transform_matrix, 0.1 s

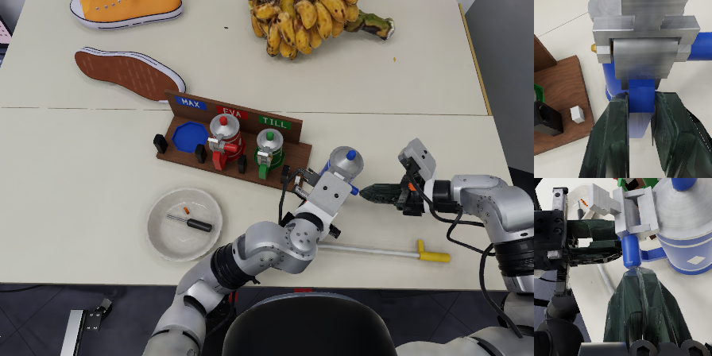R 281 -155 120, 27 82 -51, 67 -53 -51, 0. L 299 -94 87, 71 -46 -53, -60 -80 -10, 14. Camera 79 30 678, 39 -2 -92, -5 -100 0
right matrix: 0.688 0.674 0.268 0.281 0.204 -0.534 0.820 -0.155 0.696 -0.510 -0.505 0.120; gripper: 0.000
left matrix: 0.381 -0.596 0.707 0.299 -0.385 -0.798 -0.464 -0.094 0.841 -0.096 -0.533 0.087; gripper: 0.014

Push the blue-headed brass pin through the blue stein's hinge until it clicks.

right matrix: 0.693 0.672 0.262 0.284 0.194 -0.523 0.830 -0.148 0.695 -0.524 -0.493 0.119
left matrix: 0.380 -0.598 0.705 0.296 -0.384 -0.796 -0.468 -0.098 0.841 -0.093 -0.532 0.087; gripper: 0.000
